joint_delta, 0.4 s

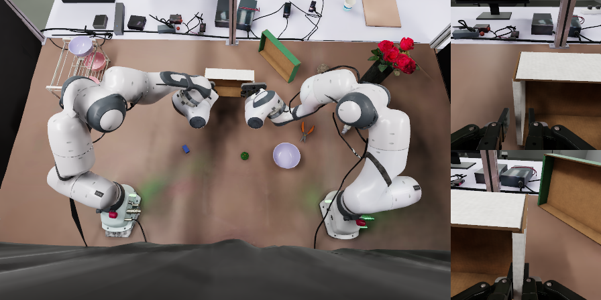R joints 12 48 34 -106 -124 124 128, 620 -108 62, 87 -2 -50, 2 -100 7, 11. L joints -22 32 -21 -117 119 134 -140, 589 145 101, 85 -1 -52, 0 -100 1, 27. Camera -147 4 1219, 32 2 -95, 3 -100 -1

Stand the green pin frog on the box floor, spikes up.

R475482520495553537451490 L515356479392332521625505
